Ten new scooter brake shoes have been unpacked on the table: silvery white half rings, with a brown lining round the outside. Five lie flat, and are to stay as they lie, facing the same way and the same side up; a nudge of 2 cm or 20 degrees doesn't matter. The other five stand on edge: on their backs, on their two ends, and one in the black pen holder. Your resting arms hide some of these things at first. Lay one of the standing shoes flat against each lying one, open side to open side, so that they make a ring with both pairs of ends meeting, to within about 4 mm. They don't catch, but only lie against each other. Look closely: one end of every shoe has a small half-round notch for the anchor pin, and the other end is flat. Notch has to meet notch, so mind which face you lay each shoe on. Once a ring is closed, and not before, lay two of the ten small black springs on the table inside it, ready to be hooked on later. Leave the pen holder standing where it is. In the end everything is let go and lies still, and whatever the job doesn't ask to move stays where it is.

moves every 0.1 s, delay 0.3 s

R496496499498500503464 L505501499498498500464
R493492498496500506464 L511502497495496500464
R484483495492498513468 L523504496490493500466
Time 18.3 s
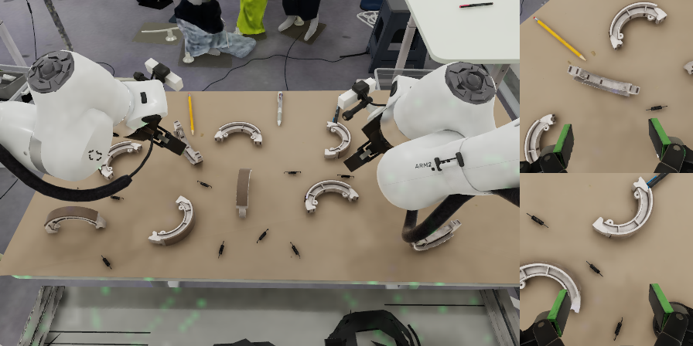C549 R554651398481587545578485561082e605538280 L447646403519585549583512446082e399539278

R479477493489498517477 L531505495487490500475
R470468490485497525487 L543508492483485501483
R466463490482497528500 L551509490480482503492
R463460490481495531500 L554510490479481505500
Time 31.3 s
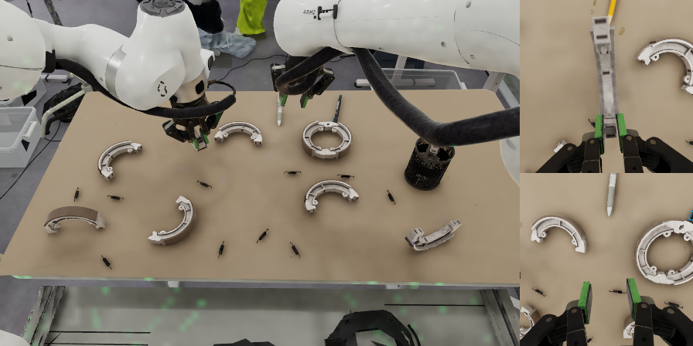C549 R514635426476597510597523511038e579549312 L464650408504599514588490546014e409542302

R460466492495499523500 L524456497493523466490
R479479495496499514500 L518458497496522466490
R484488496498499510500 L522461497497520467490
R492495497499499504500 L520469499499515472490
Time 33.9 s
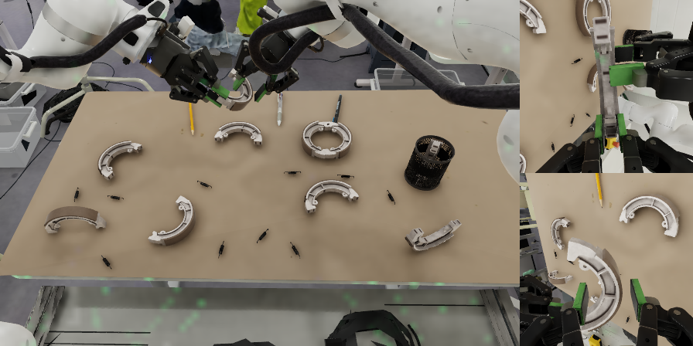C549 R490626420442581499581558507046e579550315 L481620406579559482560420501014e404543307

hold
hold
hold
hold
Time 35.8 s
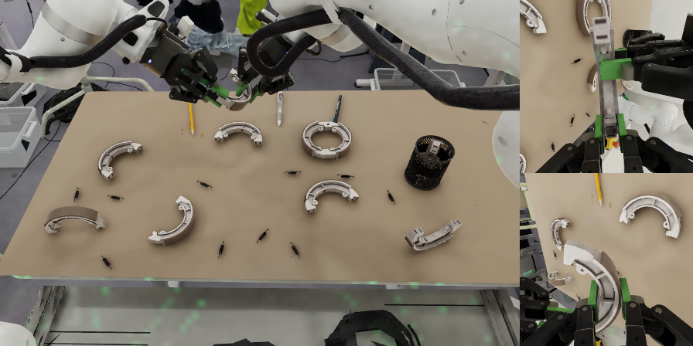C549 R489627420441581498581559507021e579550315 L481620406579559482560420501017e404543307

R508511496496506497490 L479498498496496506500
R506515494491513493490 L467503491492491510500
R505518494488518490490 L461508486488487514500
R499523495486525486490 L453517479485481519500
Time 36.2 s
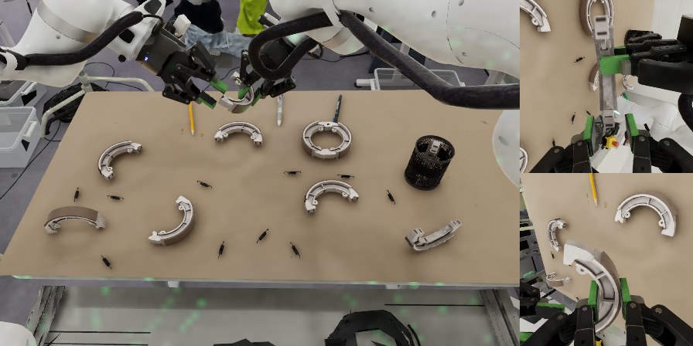C549 R491630419442582498582558503021e578551315 L477619406578560482562421504035e404543305

R494525495484531485490 L450523475483477523500
R492525496485535483490 L448529471484473525500
R492523496486536483490 L448530470484471525500
R493523496488537482490 L447530471487469524500
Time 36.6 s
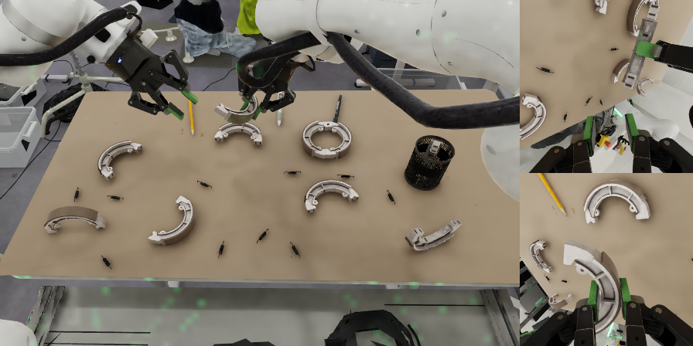C549 R491638417455589498585542467021e575552315 L461623399567573485573440534035e403540295

R492524495490538482490 L447529471489468523500
R493524497494535483490 L447529471492467523500
R494523497496532485490 L447529470493466523500
R497520499497526488490 L449529472496466522500
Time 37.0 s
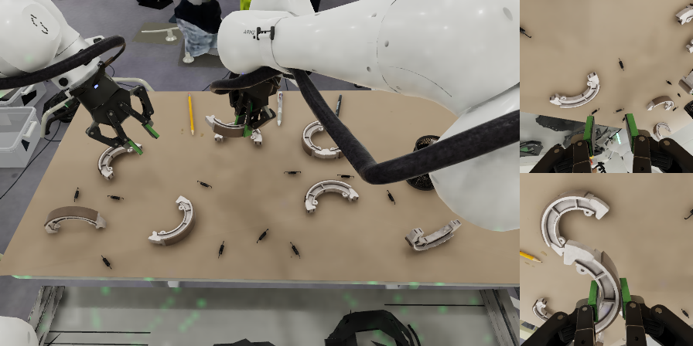C549 R487650413481598498554509416021e563560316 L437637385542590491558481579035e404539277

R498517499499520491490 L450527473498467520500
R499511501500512495490 L458523478500472516500
R500508500500506497490 L465519482501478513500
R502503501 L477512489501485509500
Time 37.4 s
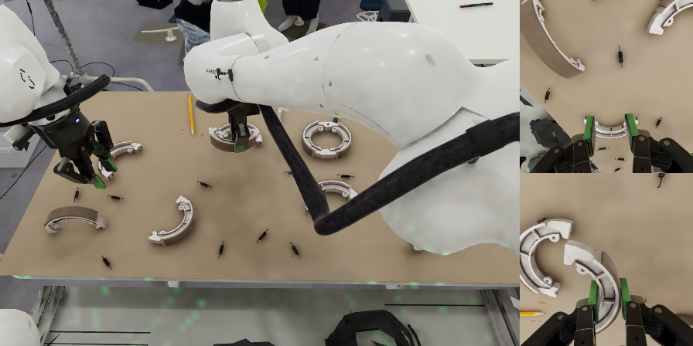C549 R484660412498600498518498402021e554567317 L416648372516599497514501599035e410541262

R502500501 L483508492501490507500
R501498500 L493503498501495503500
R502498500 L497501500
R502499500
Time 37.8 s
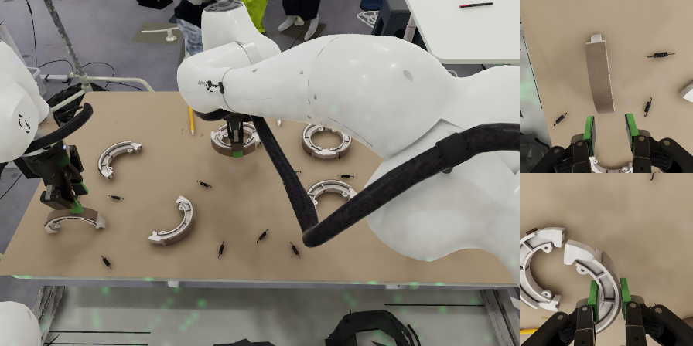C549 R484662412500600498513498401021e552570317 L406654366504600499491501600035e415544255

R502499500
hold
hold
hold
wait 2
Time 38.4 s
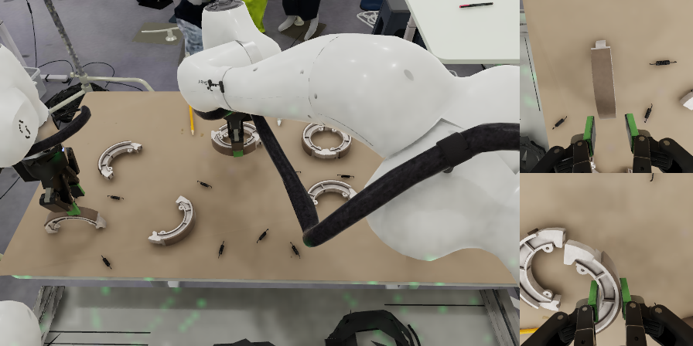C549 R484662412500600498513498401021e552570317 L405654365502600500488500599035e416545254

R500503501 L500503499500500501511
R500506502 L501506498500499502511
R500512504502500501490 L502514498500499502509
R499517506503500502490 L502519498500499502500
R499518506503500502490 L501521499
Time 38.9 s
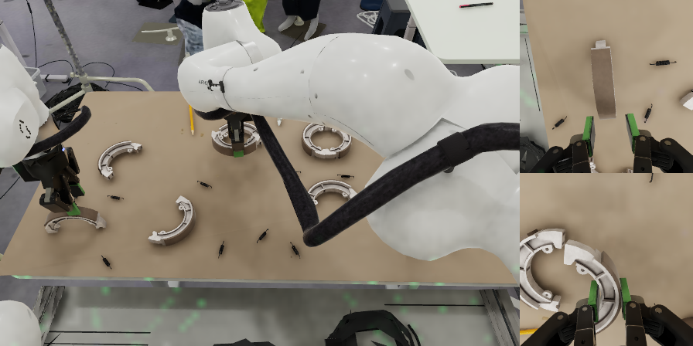C549 R485662412501600498513498401021e552570317 L405654365501600500488500599041e416544255

R499516505 L501519500
R498510506 L501514501
R499507505 L501510500
R498503505 L500504500
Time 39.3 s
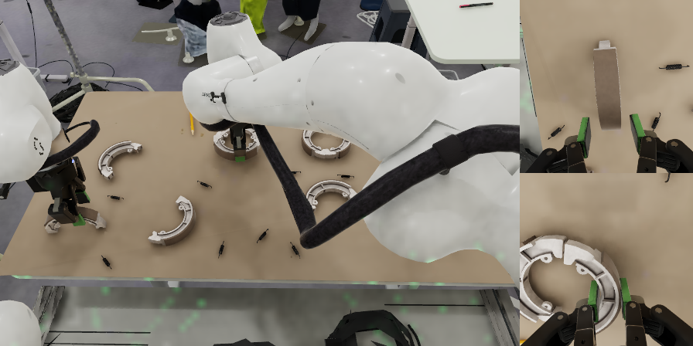C549 R485668413499600501513501401021e551571317 L406661364499600500487500599046e416544257

R498502502
R498502502
R499502501
R499501502
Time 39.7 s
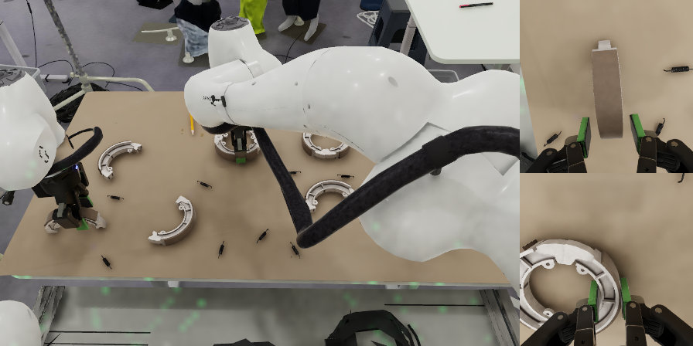C549 R485670415499600502513502401021e551572318 L406665364499600500487500599046e416543260

R498501501
R498501501
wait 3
R500500501501501500517 L500500500500500500460
R500500500500501500517 L500500500500500500460
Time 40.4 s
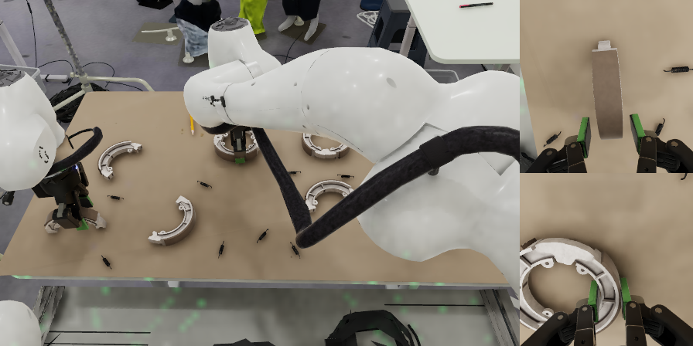C549 R485671415499600501513502401021e551572319 L406665364499600500486500599046e416543260

R500494500500500500517 L500500500500500500460
R501487499500500500509 L500500500500500500465
R501477499 L500496500500500500474
R502473498 L500492500500500500474
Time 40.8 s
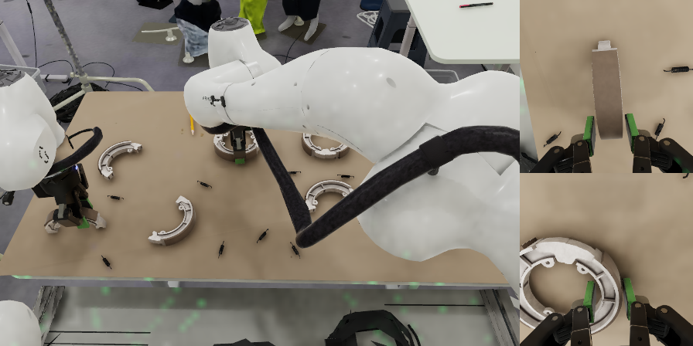C549 R485671415499600502512502401034e551572319 L406665364499600500486500599031e416543260

R500471496500495502500 L505485501499504499474
R498471494500491505500 L510482503499507497490
R497474490500484510500 L519481506500514493490
R495479487501479514500 L525481507501520490490
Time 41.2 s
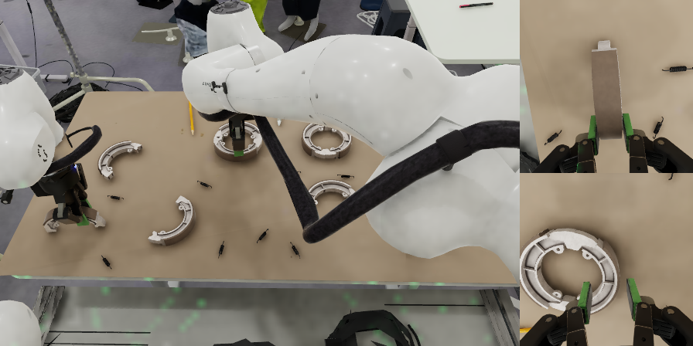C549 R484662415497600502514502401038e553569318 L406663365499600500488500599026e416543259

R493484484504474518500 L535484509502528486490
R491484481506469521500 L541488512503533484490
R489482478509468523500 L545493514506535482490
R490481479511469523500 L546494515509535482490
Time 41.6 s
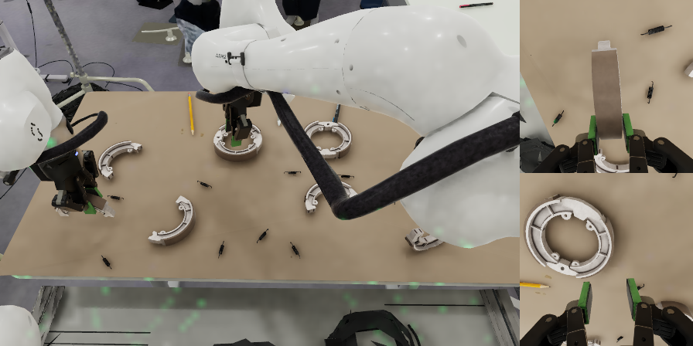C549 R482651412482598500539508408038e561561315 L415655367510600501513498599026e412543257

R490482480514471523500 L547492515512535481490
R489482480515472522500 L547492515513535481490
R492485484514478519500 L546493516516533481490
R493488486513483516500 L546493516518532482490
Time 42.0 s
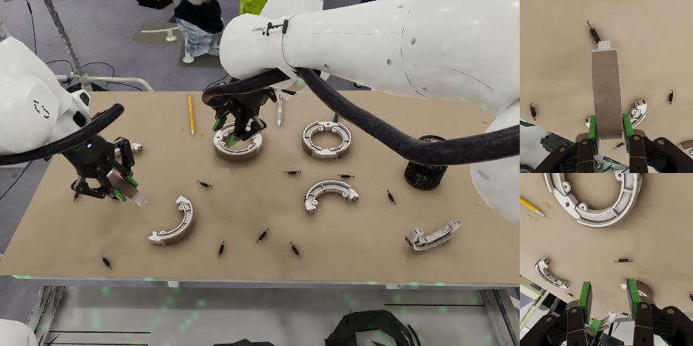C549 R477643404452588497569536438038e572552312 L433652373534594501558479578026e403540264

R496492490509489511500 L545493514520529482490
R497495492506493507500 L544493515520528482490
R500498496503497503500 L536495513518522485490
R500499497 L531496511515518488490
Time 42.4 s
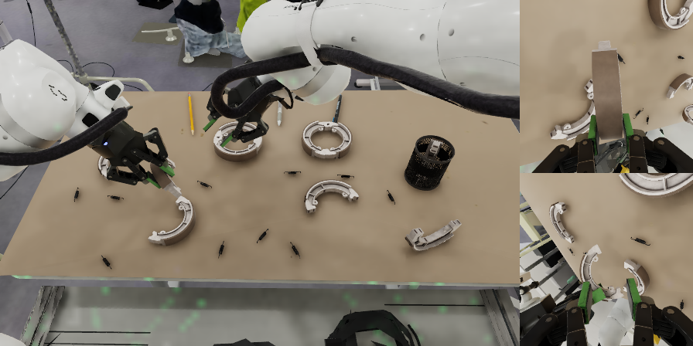C549 R474637398432573494571563469038e578548310 L452649379557582501578446533026e399539275

L520496507511511492490
L513497505507507494490
L505499503503503497490
L502499502
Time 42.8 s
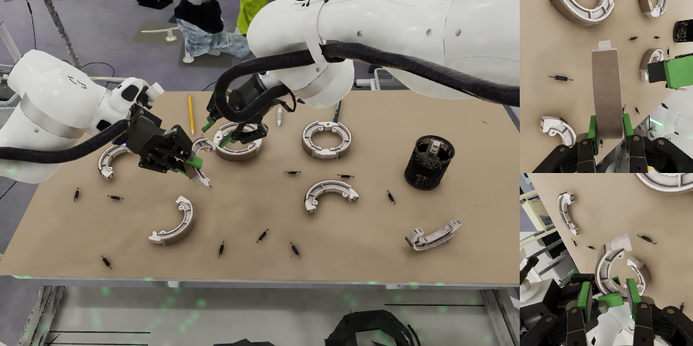C549 R473637397429570494569568474038e580547309 L466647384571570501570429493026e400539284

hold
hold
hold
hold
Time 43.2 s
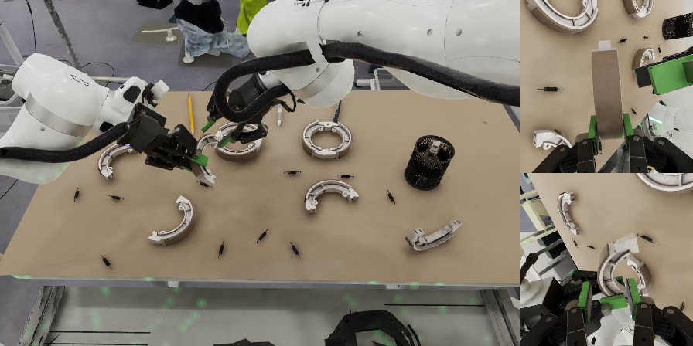C549 R474636397429570494569568474038e580547309 L468646385574567501567427487026e400539286

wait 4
R497501499500500500508
R495502498499500500508
R490507498499501500505
R486511499
R483513499
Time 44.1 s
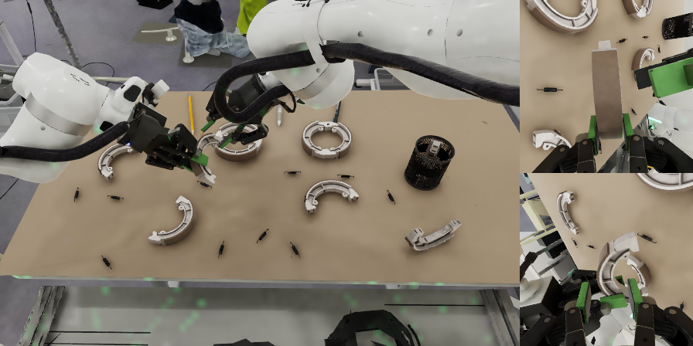C549 R473636396429570493569568474044e579548309 L468646385574567501567427487026e400539286

R484512500
R489508501
R493506502
R496502501
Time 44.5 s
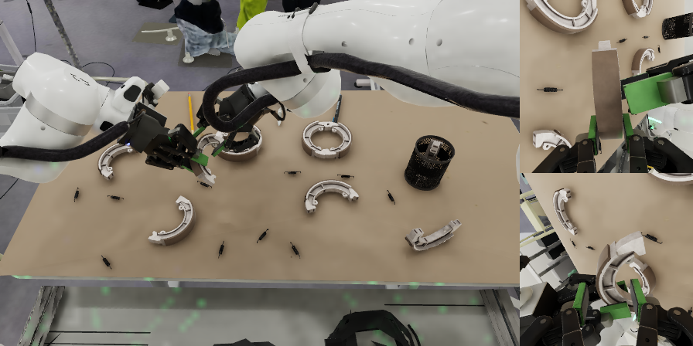C549 R467641395429570494569567473046e576549310 L468646385574567501567427487026e400539286

R498501501
hold
hold
hold
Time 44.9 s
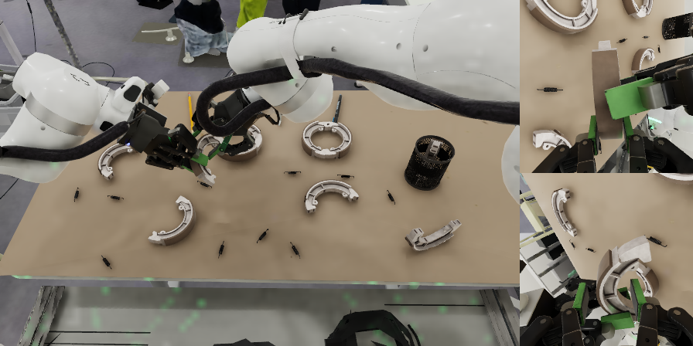C549 R466642395429570494569567473046e575550311 L468646385574567501567427487026e400539286

hold
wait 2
R500500500500500501460
R500500500500500501460
R500500500500500500460
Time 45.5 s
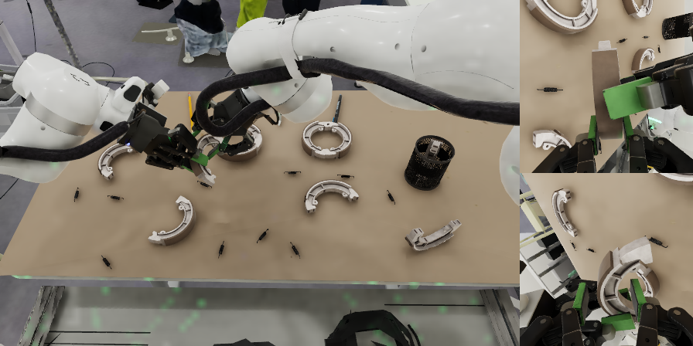C549 R466643395429570494569567473046e575550311 L468646385574567501567427487026e400539286

R500500500500500500467
R500500500500500500477
R499499500499501500479
R499499500499501500479
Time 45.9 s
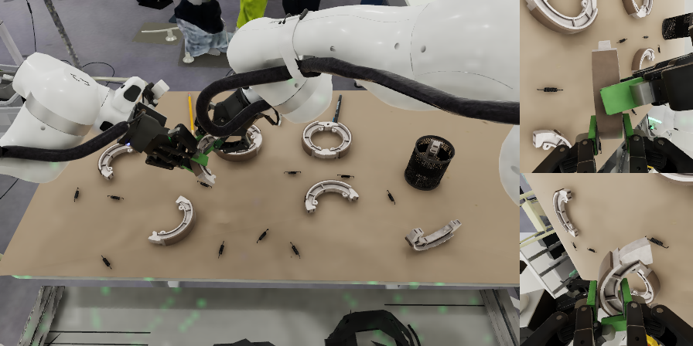C549 R466643395428570494568568473022e575550311 L468646385574567501567427487026e400539286

R499499500500500500479
hold
hold
L501501500500500500521
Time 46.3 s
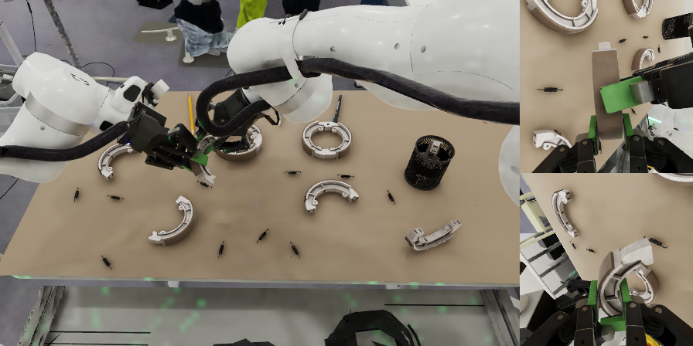C549 R466643395429570494568568472021e575550311 L468646385574567501567427487026e400539286

L501500500500500500521
R501501499 L499498500500500500521
R506505500 L495496501500500501515
R514509499502498498490 L490492500503502501506
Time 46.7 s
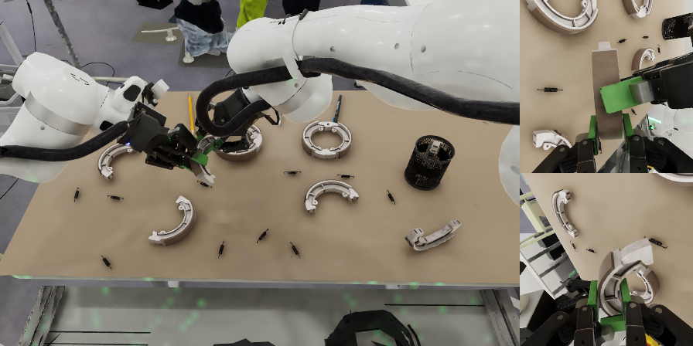C549 R465642395429570494568568473021e575550311 L468646385574567501567427487029e400539286

R518509496505496497490 L488488499505504501500
R528511490509490493490 L487483497512508502500
R536511486513486490490 L486482496517512504500
R544511481516480487490 L489481495523516506500
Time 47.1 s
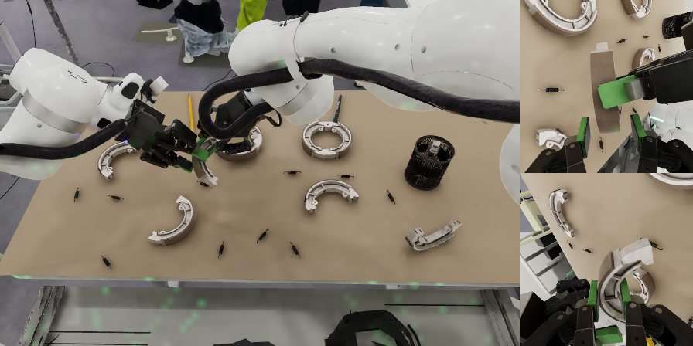C549 R468645395430571494570567476021e575550311 L467644386573568501567428484047e399539284

R547509477519476485490 L491483495527520508500
R549509475519472482490 L494484495530522510500
R549508475518470481490 L494484495530524511500
R550509475515469481490 L494484494529525512500
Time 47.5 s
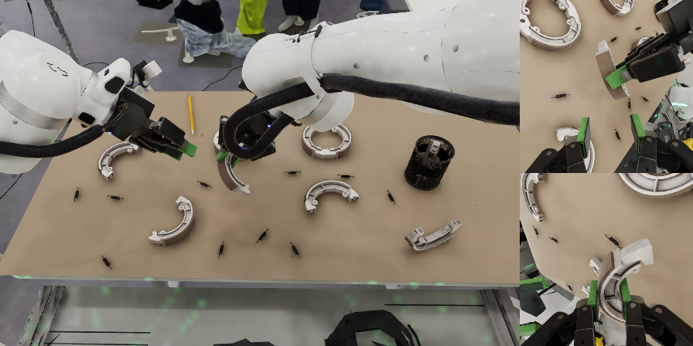C549 R482649390442581494581559509021e581546306 L462636384569573506566442451047e396539274

R551509475513468482490 L494484495529525512500
R551508475511467482490 L495484495528525513500
R551507475509466481490 L494484494527526514500
R551507475506465481490 L494484496525526516500
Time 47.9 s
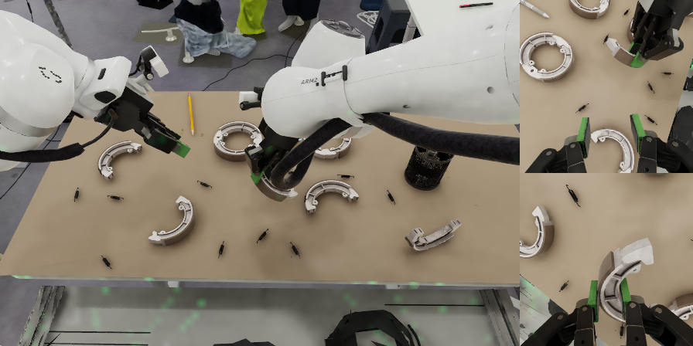C549 R501652380466594496576529558021e590542298 L461629383559579516547483413047e393541264

R550507476504466481490 L494484497524525515500
R546510478501469483490 L495488496520521513500
R543511479500471483490 L495490496516517511500
R533511484498477487490 L495494498510511509500
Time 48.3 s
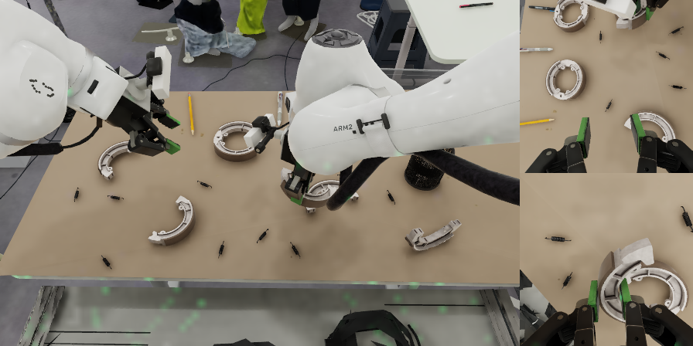C549 R523655370497600499534502594021e598539291 L460621381548583528503530405047e389544254

R527510488498483490490 L497496499506507506500
R516508493498490495490 L498499499503503503500
R511508495499495497490 L498499499
R505503498 L498500499
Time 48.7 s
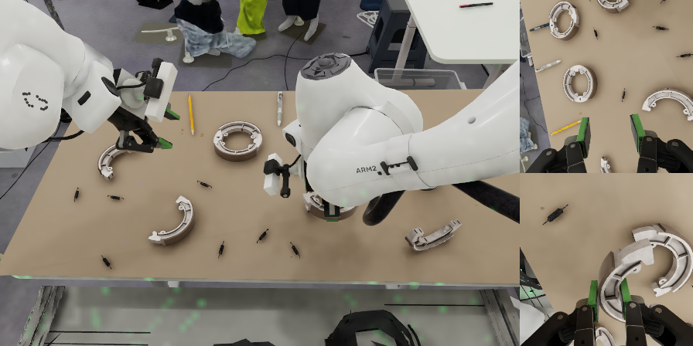C549 R535659364515599501503499600021e601539288 L459618380543584533482544412047e387545250

R504502499 L497501500
R502501500 L497501500
R503501499
R503501499
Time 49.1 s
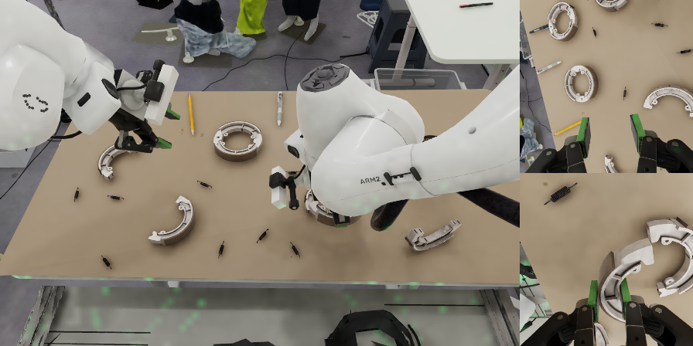C549 R538661362519598501495500600021e601539288 L459617380542584534480545413047e387546250

R503501499
R502500500
hold
hold
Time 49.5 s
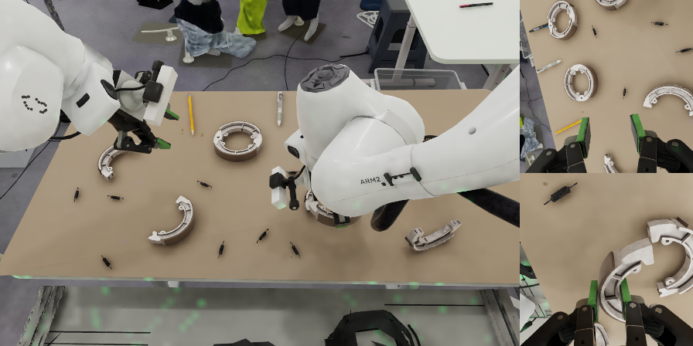C549 R539662362519598501495500600021e601539288 L458618380542584534480545413047e387546249

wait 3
R500503500
R500506501501499499490
R500512503
R500517504502499499490
R500518505501499500490
R500516506502498500490
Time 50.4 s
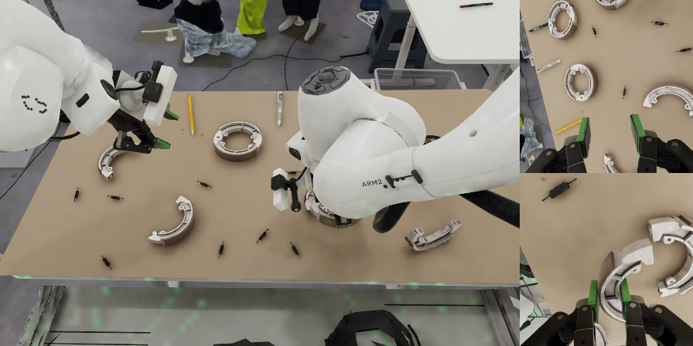C549 R539663362520598501494500600021e601539289 L458618380542584534480545413047e387546249

R499511506
R498508505
R498504503
R499502503
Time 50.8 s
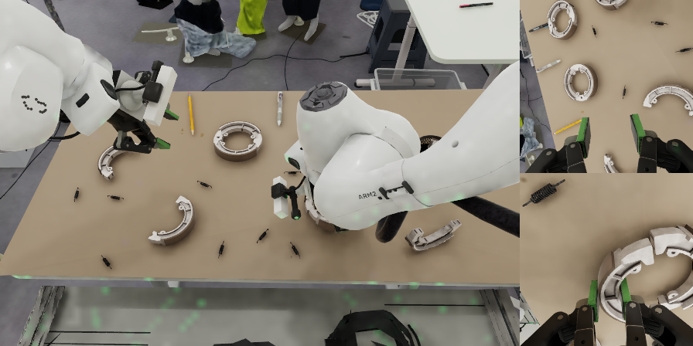C549 R540669364520598504492498600021e598539291 L458618380542584534480545413047e387546249

R499501502
hold
hold
hold
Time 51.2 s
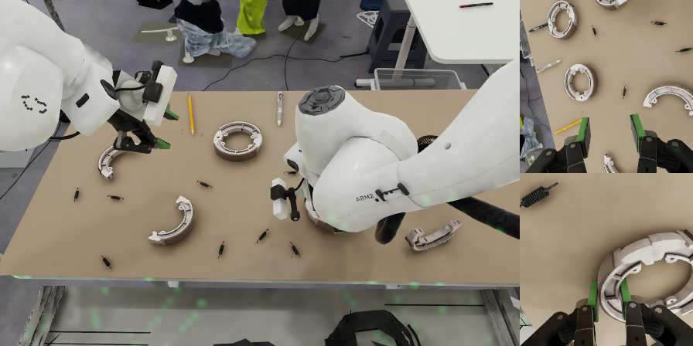C549 R539670365520598504492497600021e597539292 L458618380542584534480545413047e387546249

hold
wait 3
R500500500500500500517 L506501499500502500500
R500500500500500500517 L512502499
R500493500500500500517 L526505497499504500500
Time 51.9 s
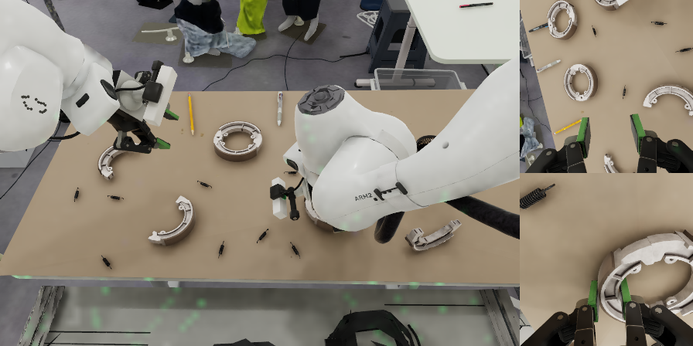C549 R539671365520598504492497600021e597539293 L458618380542584534480545413047e387546250

R500487499500500500509 L535508498499506500500
R502478498 L548511496500509500500
R503473497 L555512496500510499500
R510471494498498503500 L560512494500510499500
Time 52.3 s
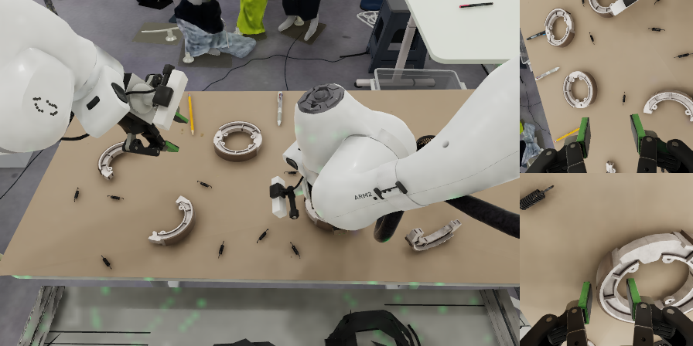C549 R539669366520598505492497600038e597539292 L465619378543585531475544414047e387544253

R517470491496496506500 L558512495500510499500
R532476485495493511500 L548510496500508499500
R541483481495491514500 L541509497500507499500
R551489476495488518500 L527505499500505499500
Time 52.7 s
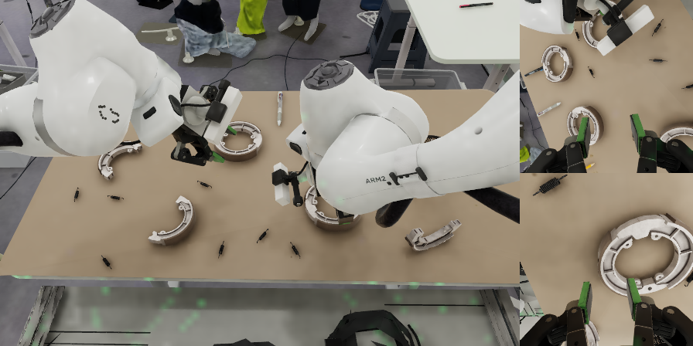C549 R541659365517598504490498600038e605539286 L486624376547585524463544418047e392540266

R554488475495486521500 L519504499500503499500
R549489477495488520500 L508501500
R541491479496490516500 L504501500
R524495487498493510500 L502500500
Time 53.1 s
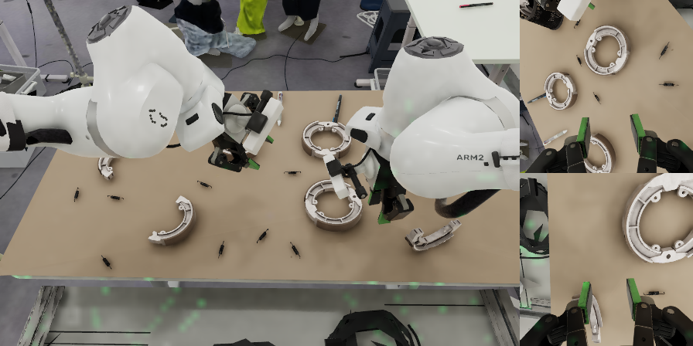C549 R559651359497600497476502597038e625542270 L501627375550584520456545422047e398539275

R516497491499495507500 L502501500
R507499495499497503500 L502501500
R502501497 L502501500
R499501498 L502500500
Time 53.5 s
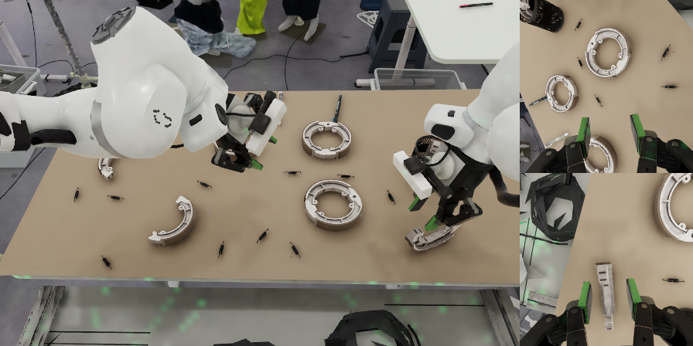C549 R574647353477597491464500593038e642552256 L502627375550584520455545423047e399539276

R499501498
hold
hold
hold
